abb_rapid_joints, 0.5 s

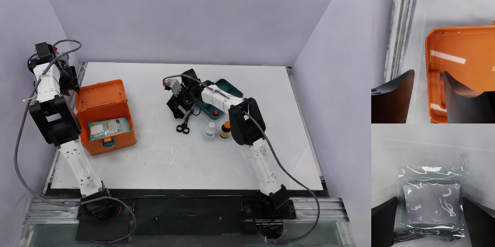R joints 32 142 116 -31 -19 -25, 465 34 19, 26 55 -80, 89 -46 -2, 82. L joints 24 128 120 -56 7 6, 471 498 136, 46 8 -89, 27 -96 6, 38. Camera -185 39 940, 52 -3 -85, -1 -100 3
T_ROB_R: MoveAbsJ [32.2,141.7,115.5,-31.4,-19.3,-24.5], vmax, fine, tool0;
T_ROB_R: g_MoveTo 81.7;
T_ROB_L: MoveAbsJ [24.1,127.6,120.5,-56.2,7.1,6.1], vmax, fine, tool0;
T_ROB_L: g_MoveTo 38.4;

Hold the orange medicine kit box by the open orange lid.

T_ROB_R: MoveAbsJ [32.3,139.2,118.4,-39.9,-19.0,-24.6], vmax, fine, tool0;
T_ROB_R: g_MoveTo 67.9;
T_ROB_L: MoveAbsJ [24.2,127.4,111.7,-48.2,7.5,6.5], vmax, fine, tool0;
T_ROB_L: g_MoveTo 37.8;
